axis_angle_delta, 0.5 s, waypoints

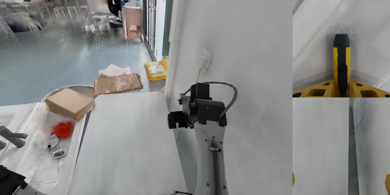R 270 -238 321, 47 0 -88, -1 -100 -1, 94. L 181 662 44, 15 15 -98, 71 -71 0, 14. Camera -57 -57 815, 70 -4 -71, -7 -100 -1

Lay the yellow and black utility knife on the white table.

right position: 0.0 0.0 0.0
left position: -2.5 -7.1 12.7; rotation: 0.57 -0.72 -0.39 7.8; gripper: 0.8
